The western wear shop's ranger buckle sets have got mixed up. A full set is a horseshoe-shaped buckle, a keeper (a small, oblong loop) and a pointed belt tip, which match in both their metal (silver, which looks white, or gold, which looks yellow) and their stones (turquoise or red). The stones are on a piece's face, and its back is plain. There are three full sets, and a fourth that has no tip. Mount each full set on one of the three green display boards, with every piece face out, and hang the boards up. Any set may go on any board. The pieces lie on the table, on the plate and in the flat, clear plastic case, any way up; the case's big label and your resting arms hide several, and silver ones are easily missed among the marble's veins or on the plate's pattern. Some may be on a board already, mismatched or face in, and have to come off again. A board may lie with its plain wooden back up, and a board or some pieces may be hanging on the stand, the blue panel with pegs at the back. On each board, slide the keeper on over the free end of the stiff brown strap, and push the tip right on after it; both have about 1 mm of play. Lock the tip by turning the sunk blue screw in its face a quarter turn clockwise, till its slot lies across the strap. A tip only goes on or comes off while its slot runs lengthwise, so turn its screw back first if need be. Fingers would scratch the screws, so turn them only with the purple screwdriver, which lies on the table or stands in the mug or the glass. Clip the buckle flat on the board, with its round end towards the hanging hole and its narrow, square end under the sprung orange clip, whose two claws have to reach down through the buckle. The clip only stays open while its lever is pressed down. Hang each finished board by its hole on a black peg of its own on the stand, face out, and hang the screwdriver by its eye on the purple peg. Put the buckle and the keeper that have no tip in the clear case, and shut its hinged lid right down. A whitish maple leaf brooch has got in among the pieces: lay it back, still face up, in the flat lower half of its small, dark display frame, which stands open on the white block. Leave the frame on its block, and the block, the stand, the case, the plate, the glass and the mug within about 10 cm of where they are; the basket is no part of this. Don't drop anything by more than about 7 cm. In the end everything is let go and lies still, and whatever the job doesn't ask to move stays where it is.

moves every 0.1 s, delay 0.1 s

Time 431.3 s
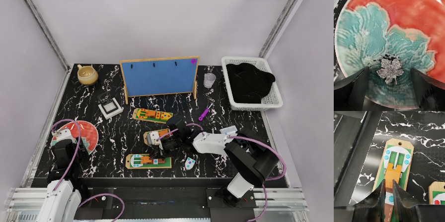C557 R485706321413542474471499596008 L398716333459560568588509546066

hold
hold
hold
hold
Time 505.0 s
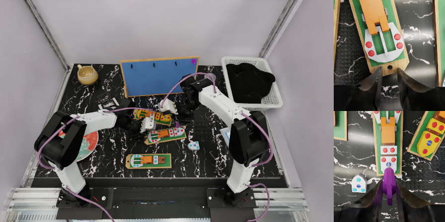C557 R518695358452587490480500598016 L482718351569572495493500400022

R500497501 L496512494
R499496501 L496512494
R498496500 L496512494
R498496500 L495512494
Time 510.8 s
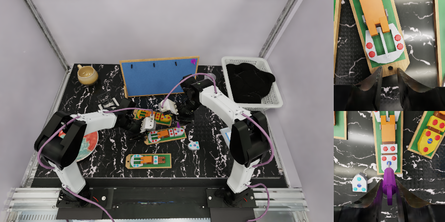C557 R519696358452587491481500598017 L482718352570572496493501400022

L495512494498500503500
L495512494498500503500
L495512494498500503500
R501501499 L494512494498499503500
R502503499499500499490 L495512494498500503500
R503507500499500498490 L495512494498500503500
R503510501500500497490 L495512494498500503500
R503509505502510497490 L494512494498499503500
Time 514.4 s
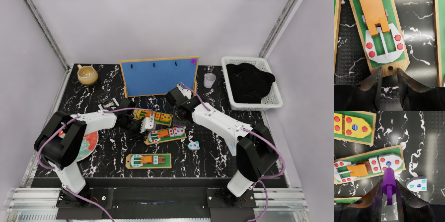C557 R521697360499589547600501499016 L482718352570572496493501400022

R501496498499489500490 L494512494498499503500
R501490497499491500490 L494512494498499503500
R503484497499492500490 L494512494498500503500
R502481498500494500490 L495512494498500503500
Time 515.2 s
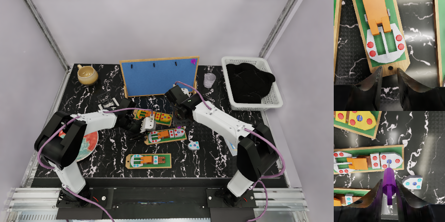C557 R521695359495590542599500512017 L482718352570571496493501400022

R500483506505500503490 L494512493498499503500
R500483507505500503490 L494512493498499503500
R500483507505500503490 L494512494498499503500
R500484507505500503490 L494512493497499503500
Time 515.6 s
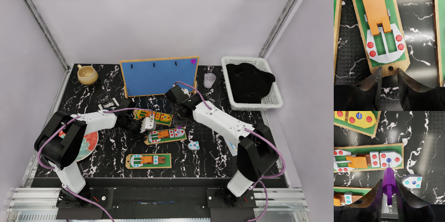C557 R521695358495591542599500512017 L482718352570571496493501400022

R499487505504500502490 L493512493497499503500
R499493503 L493512493498499503500
L494512493498499503500
R500503500 L494512493497499503500
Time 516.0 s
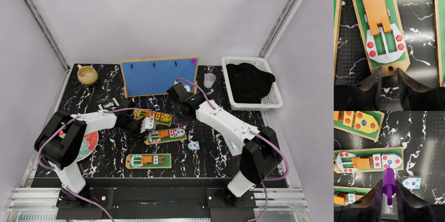C557 R521690360492589546599502512017 L482718352570571496493501400022

R500503500 L493512494497499503500
R500503500 L493512493497499503500
R500503500 L493512493497499503500
R500503500 L493512493497499503500
R500503500 L493512493497499503500
R500503500 L493512493497499503500
R500503500 L493512493497499503500
R500503500 L493512493497499503500
R500503500 L493512493497499503500
R501503500 L493512493497499503500
R501503500 L493512493497499503500
R501503500 L493512493497499503500
R500503500 L493512493497499503500
R500503500 L493512493497499503500
R500503500 L494509493497499503500
R500503500 L495506493497500502500
R501502498 L496496494497500502500
R502502497 L497487495497500501500
R504497495498500498490 L503474500502501501500
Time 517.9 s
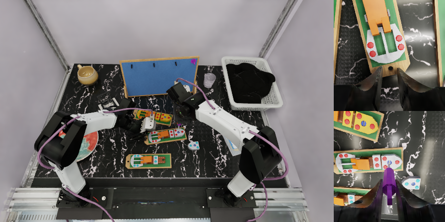C557 R521691360493589546599501512017 L482718352570571496493501400022

R506491493497500498490 L509461507508503500500
R513472487497500497490 L531451518523509497500
R520455482498501497490 L549445527536515494500
R526442478502501500490 L570451524547521490478
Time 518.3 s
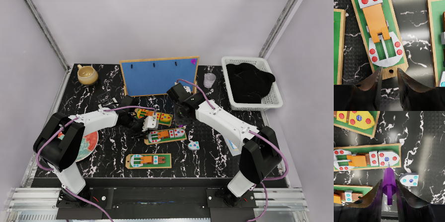C557 R523690358495590543599499512017 L487712352569572496487507401022

R533437474506501502490 L584458522555524487478
R537465472508501503490 L590464511557523483487
R536496473508501502490 L591469502557522481500
R532528473504500500490 L578487490549519482500
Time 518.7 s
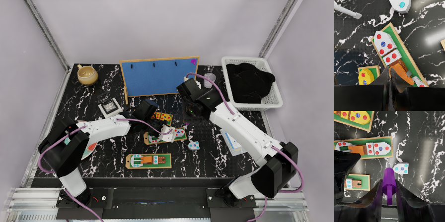C557 R530677352493587549599502511017 L512703351577563505464550422000

R525541479501500499490 L567498484543516483500
R514532491 L545509484531512487500
R507522498504500502490 L529513485523509491500
R502512501504499502490 L516502497515503493500
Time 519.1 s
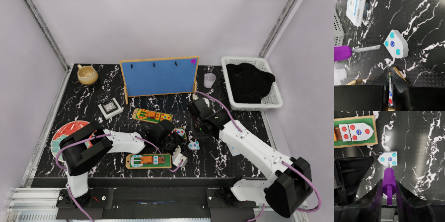C557 R539691343497589546599498510017 L531710341584554504454575452000

R501507502503499501490 L509491505511500493500
R501501502503500501490 L506483512508497493500
R500497502503500501490 L504483511506497494500
R500496502503500501490 L501486510505497496500
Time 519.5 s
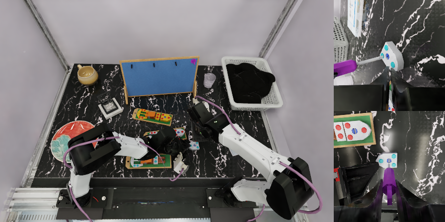C557 R540695342497589546599498510017 L534713338586551505454580460000

R500495501 L500488509504497496500
R501495501 L500490508503497497500
R501495500 L500491506502498497500
R500495500 L500492505
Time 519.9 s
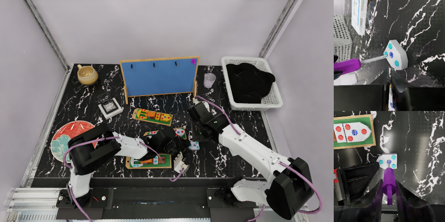C557 R540695343497588547599498510017 L535711339587550507457581462000

R500497500 L500493503
L499495502
L499495502
L500496501
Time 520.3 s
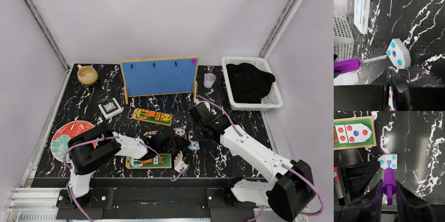C557 R540694343496587549599499510017 L535711340587549508458582462000

L500496500
L500497499
hold
hold
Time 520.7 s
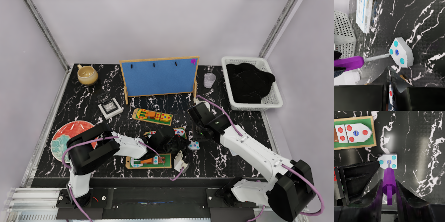C557 R540694343496587549599499510017 L535709341587548509459583462000

L500502499
L500503499
L500503499
L500502499
L500502499
L500502499
L500502499
L500502499
L500502499
L500502499
R499502502 L501504500
R498504504500500501490 L503506500
R498506504 L504512501
R499509502 L505517502
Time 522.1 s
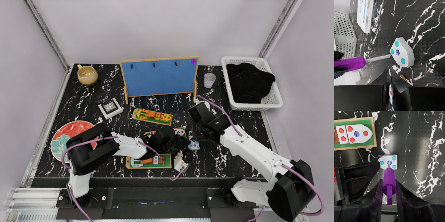C557 R540694343496587549599499510017 L535709341588547509459583462000

R501510500 L504522501499501502500
R502509499 L502522500499500502500
R501506500 L502516500499500502500
R500502501 L501513500
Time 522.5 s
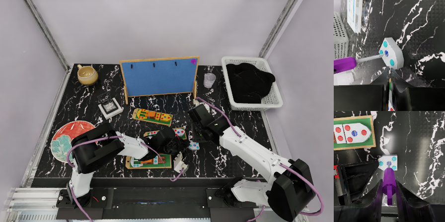C557 R540697343496587549599498511017 L534715340586551508456581460000

L500514499499500502500
L499517499
L498518498498500503500
L498519498498500503500
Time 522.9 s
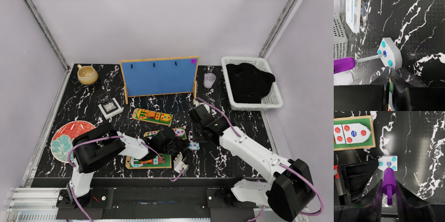C557 R540697343496587549599499510017 L534715341586550508456581460000

L497519497498500504500
L497519497498500504500
L497519497497500504500
L497519497497500504500
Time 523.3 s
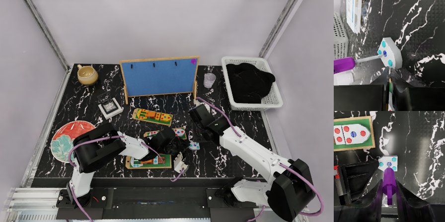C557 R540697343496587549599499510017 L534716341586550508457581461000

L497519497497500504500
L496519497497500504500
L495518496497500505500
L494518496497500506500
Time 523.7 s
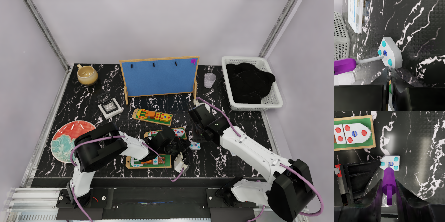C557 R540697343495587549599500510017 L535716341587548509458582461000

L494517496497500506500
L494517496496500506500
R501500500 L494517496496500506500
R502500501 L494517495496500506500
R504500501 L494517495496500506500
R505500501 L494518495496500506500
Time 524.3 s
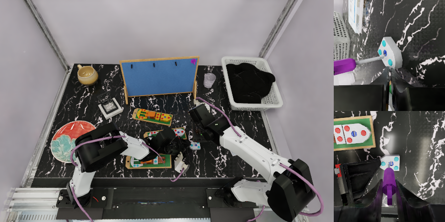C557 R540697343496587549599499510017 L535716341587548509458582462000

R503500500 L494517495496500506500
L494517495496500506500
L494517495496500506500
L494518495496500506500
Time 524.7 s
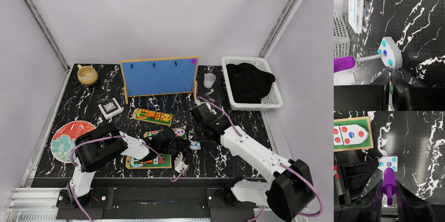C557 R541697344496587548600499510017 L535716341587548509458582462000

L494518495496500506500
L494517495496500506500
L494517495496500506500
L494517495496500506500
L494517495496500506500
L494517495496500506500
L494517496496500506500
L494517495496500506500
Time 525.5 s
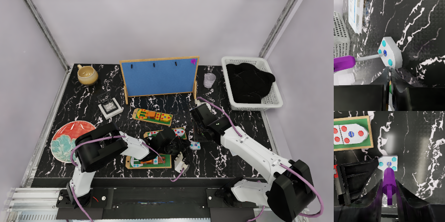C557 R541697343496587548599499510017 L535716341587548509458582462000

L494517495496500506500
L494517495496500506500
R500502500 L494517495496500506500
R500502500499500500490 L494517495496500506500
R501504500498500499490 L493518495496500506500
R500504500 L494517495496500506500
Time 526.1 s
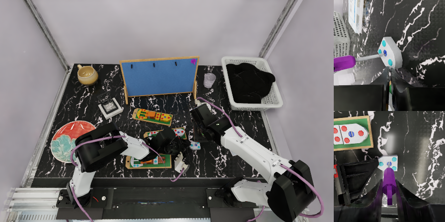C557 R541697343495587548599500510017 L535716341587548509458582462000

R500505500 L493518495496500506500
R501506500497500498490 L493518495496500506500
R501506500497500498490 L494517495496500506500
R501505500497500498490 L494517495496500506500
R500504500 L494517495496500506500
R500503500 L494517495496500506500
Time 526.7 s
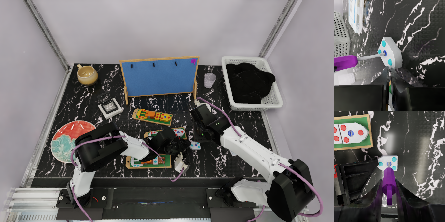C557 R541698343496588548599499510017 L535716341587548509458582462000

R500503500 L493518495496500506500
L493518495496500506500
L493518495496500506500
R500498500 L494517495496500506500
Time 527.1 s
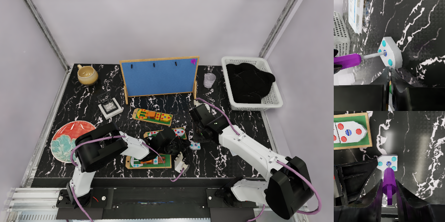C557 R542699343497589546599498510017 L535716341587548509458582462000

R500498500 L494517495496500506500
R500498500 L494517495496500506500
R500498500 L494517495496500506500
R500498501 L493517495496500506500
R500498501 L494517495496500506500
L494517495496500506500
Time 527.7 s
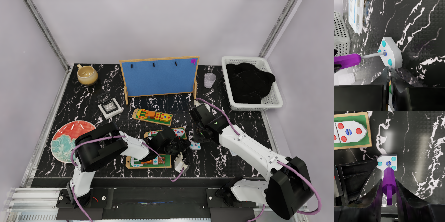C557 R542699343497589546599498510017 L535716341587548509458582462000

L493518495496500506500
L493517495496500506500
L494517495496500506500
R501501499 L494518495496500506500
R501502497499500500490 L493517495496500506500
R502505495497500499490 L493518495496500506500
R502508492496500499490 L494517495496500506500
R500509490495496500490 L494517495496500506500
R499511488493491501490 L493517495496500506500
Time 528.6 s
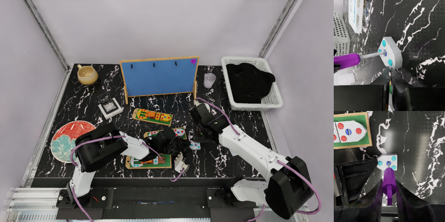C557 R542699343497589546599498511017 L535716341587548509458582462000

R497511487493477503490 L494517496497500506500
R496511486493465504490 L493517495497500506500
R495510484494453504490 L493517495497500506500
R495509481495445505490 L493517495497500506500
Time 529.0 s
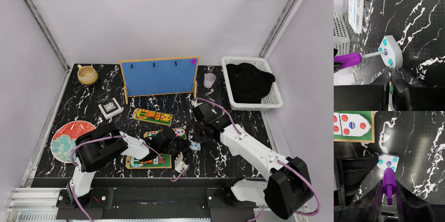C557 R541699343488590542596500528016 L535716341587548509458582462000

R496509479495441504490 L493517495496500506500
R497509478495439504490 L493517495496500506500
R498509477494438504490 L493517495496500506500
R500508477494438503490 L493516495497500506500
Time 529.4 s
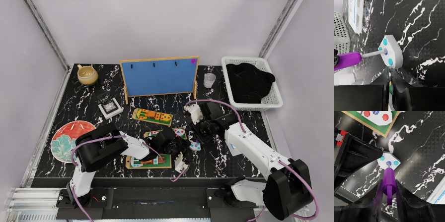C557 R541699342468590530571501570016 L535716341587548509458582462000

R501507478493438502490 L493516495497500506500
R503507478494438501490 L493516495497500506500
R504506480495439501490 L493516495497500506500
R505505483496441501490 L493516495497500506500
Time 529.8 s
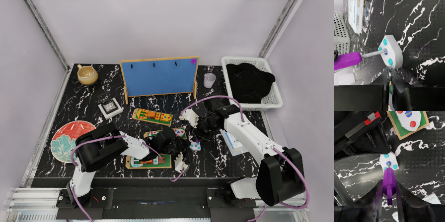C557 R540699341456590508523503597016 L535716341587548509458582462000

R504506488499450501490 L493516495497500506500
R504506494501460500490 L493516495497500506500
R504506494501474500490 L493516495497500506500
R504506494500484500490 L493516495497500506500
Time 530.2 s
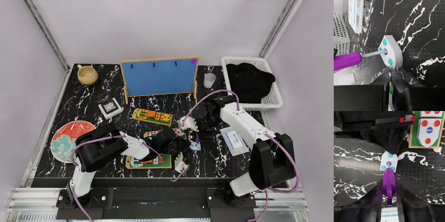C557 R540699341457589488478502598017 L535716341587548509458582462000

R503506494499491500490 L494515496497500505500
R503506494498495500490 L494515496497500505500
R503506494497497499490 L494515496497500505500
R502506494497498499490 L494514495497500505500
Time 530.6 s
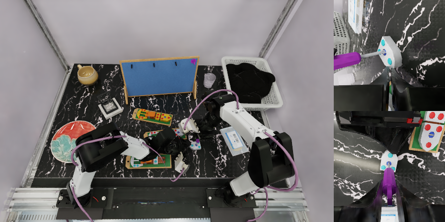C557 R540699341457589486469500595017 L535716341587548509458582461000

R502505495497499499490 L494514495497500505500
R502505495 L494514496497500505500
R502505496 L494514496497500505500
R501504498498502500490 L494514496497500505500
